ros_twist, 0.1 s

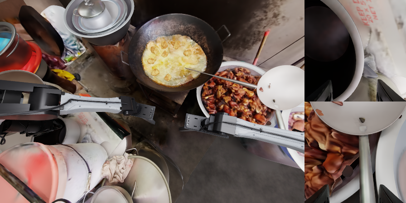R 80 -669 182, 74 6 -67, 5 -100 -3, 53. L -208 605 297, -4 5 -100, 56 -83 -6, 49. Camera -84 4 798, 26 19 -95, 24 -96 -12

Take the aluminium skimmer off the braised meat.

right_twist: {linear: {x: -0.001, y: 0.002, z: -0.032}, angular: {x: 0.00, y: 0.00, z: 0.00}}
right_gripper: {position: 0.052}
left_twist: {linear: {x: 0.000, y: 0.000, z: 0.000}, angular: {x: 0.00, y: 0.00, z: 0.00}}
left_gripper: {position: 0.049}
